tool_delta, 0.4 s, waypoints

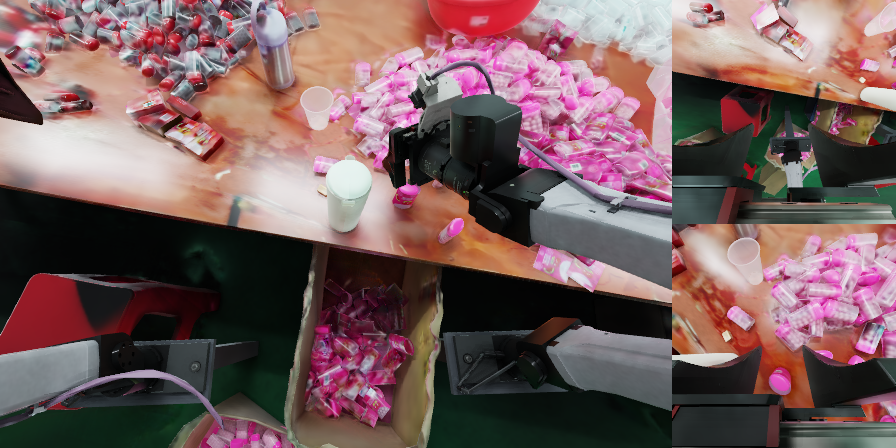R 128 463 303, -39 53 75, 90 5 43, 65. L -361 248 215, 1 88 48, 100 -1 0, 87. Camera 558, 1 94 34, 100 -1 0

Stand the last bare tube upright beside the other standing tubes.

R536476549536489472501 L500500500500500500500
